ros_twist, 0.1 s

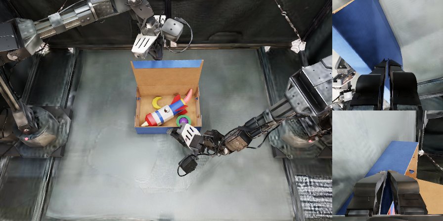R -10 -12 55, 36 79 -50, 21 46 86, 0. L 179 23 236, -14 -31 -94, 91 -40 0, 0. Camera -295 -15 828, 43 2 -90, 1 -100 -2

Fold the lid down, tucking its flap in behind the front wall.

right_twist: {linear: {x: -0.004, y: -0.002, z: -0.009}, angular: {x: 0.00, y: 0.00, z: 0.00}}
right_gripper: {position: 0.000}
left_twist: {linear: {x: -0.141, y: -0.003, z: -0.036}, angular: {x: 0.00, y: 0.00, z: 0.00}}
left_gripper: {position: 0.000}
